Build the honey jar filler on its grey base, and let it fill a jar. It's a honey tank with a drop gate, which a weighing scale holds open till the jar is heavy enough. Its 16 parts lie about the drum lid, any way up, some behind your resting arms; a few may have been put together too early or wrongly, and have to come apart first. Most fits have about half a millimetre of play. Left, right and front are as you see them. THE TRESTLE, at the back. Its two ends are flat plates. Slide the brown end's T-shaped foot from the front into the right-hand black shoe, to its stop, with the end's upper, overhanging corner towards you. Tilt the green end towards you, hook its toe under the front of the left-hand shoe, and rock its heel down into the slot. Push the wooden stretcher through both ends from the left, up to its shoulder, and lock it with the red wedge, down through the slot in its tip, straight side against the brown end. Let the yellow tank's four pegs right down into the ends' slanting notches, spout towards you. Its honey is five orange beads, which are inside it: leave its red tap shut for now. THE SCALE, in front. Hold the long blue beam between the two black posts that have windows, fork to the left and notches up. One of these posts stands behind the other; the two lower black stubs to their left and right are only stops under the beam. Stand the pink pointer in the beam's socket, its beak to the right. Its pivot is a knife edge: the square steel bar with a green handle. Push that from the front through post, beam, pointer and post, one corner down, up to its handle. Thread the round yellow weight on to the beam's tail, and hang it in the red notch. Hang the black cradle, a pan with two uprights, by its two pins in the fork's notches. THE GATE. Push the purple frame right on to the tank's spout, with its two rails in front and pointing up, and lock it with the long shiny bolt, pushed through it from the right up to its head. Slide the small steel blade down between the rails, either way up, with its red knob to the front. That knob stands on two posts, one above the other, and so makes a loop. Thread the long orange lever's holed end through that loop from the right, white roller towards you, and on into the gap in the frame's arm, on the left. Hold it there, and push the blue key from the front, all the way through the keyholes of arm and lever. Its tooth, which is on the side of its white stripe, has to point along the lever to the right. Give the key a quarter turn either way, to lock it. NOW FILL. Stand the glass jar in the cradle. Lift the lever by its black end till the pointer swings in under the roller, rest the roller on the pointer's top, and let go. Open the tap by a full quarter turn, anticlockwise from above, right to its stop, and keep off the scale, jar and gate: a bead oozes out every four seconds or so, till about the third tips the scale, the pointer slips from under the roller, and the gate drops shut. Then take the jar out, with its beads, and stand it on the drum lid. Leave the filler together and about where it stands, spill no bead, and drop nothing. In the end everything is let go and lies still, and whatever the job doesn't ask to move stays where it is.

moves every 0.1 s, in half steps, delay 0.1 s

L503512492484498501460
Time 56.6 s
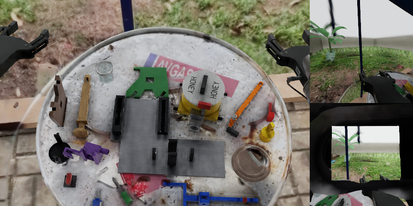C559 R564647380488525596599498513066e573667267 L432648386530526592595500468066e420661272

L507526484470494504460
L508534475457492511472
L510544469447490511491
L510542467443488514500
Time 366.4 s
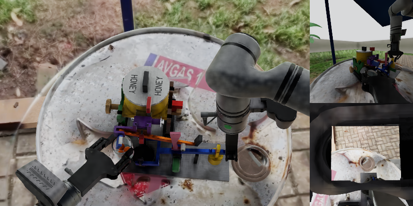C559 R539693333515599498492499400008e572609309 L479691339562517577578501437046e423661225

L490500501
hold
hold
hold
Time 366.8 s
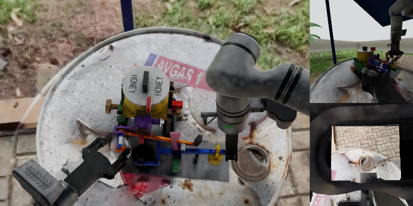C559 R539693333515599498492499400008e572609309 L477691340562518577578501437046e422661225

R500504500500500502492 L494498498
R500506500500500506492 L490500495
R500508498500500508492 L479502491
R502508498502500508492 L475504488
R502508500503500510492 L467506488
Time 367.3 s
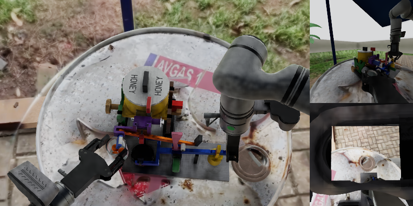C559 R539695333511599499492500400008e575610308 L474691338562517577578501437046e422660224

R502508500501500510492 L465508488
R500504498 L478506493
R500504498500500504492 L482506493
R500506500500500506492 L480506493
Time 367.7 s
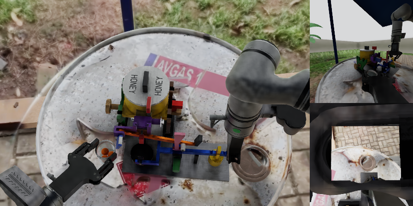C559 R539696333506600500492501400008e580611307 L469692336562517576577501437046e421659223

R500506500500500506492 L476508494
R500504498 L488510495
R500504500500500504492 L492514497
R500504500 L496514498
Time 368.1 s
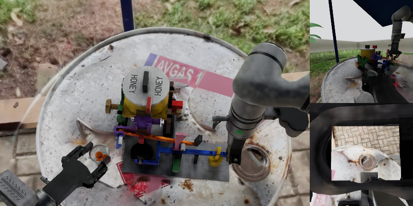C559 R539697333503600500492501400008e582612306 L466695335562518576578501437046e420659223

R500502498498500504492 L498506502
L500506502
L500510500
L500508500
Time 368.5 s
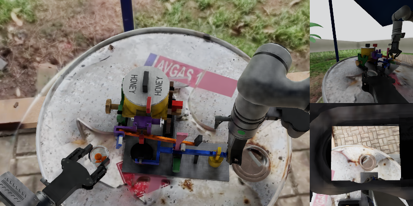C559 R539697333501600500492500400008e583613306 L466697335562518576578501437046e421660224

hold
hold
hold
hold
R500500500500500500514 L500500500500500498514
